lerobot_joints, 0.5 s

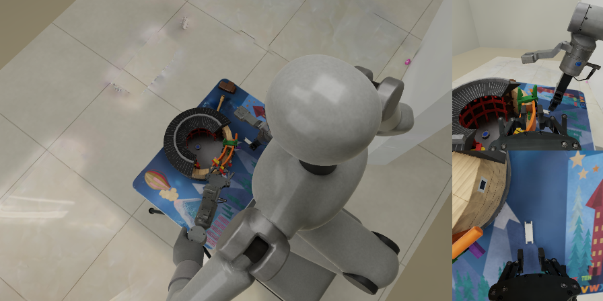R joints -20 24 -33 -103 62 39 -53, 222 -148 51, 26 -1 -97, -3 -100 0, 24. L joints -14 47 83 -79 -30 -48 -12, 235 33 186, 35 -93 -9, -94 -35 0, 17. Camera 14 285 1431, 19 -23 -95, -78 -63 0
{"right_j1.pos": -20.1, "right_j2.pos": 23.8, "right_j3.pos": -33.1, "right_j4.pos": -103.3, "right_j5.pos": 61.8, "right_j6.pos": 39.0, "right_j7.pos": -52.5, "right_grip.pos": 34, "left_j1.pos": -13.5, "left_j2.pos": 47.2, "left_j3.pos": 83.1, "left_j4.pos": -79.4, "left_j5.pos": -30.1, "left_j6.pos": -47.6, "left_j7.pos": -11.7, "left_grip.pos": 24}

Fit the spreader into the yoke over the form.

{"right_j1.pos": -18.7, "right_j2.pos": 23.3, "right_j3.pos": -33.5, "right_j4.pos": -101.0, "right_j5.pos": 61.4, "right_j6.pos": 38.6, "right_j7.pos": -51.4, "right_grip.pos": 34, "left_j1.pos": -13.5, "left_j2.pos": 47.2, "left_j3.pos": 83.1, "left_j4.pos": -79.4, "left_j5.pos": -30.1, "left_j6.pos": -47.6, "left_j7.pos": -11.7, "left_grip.pos": 24}
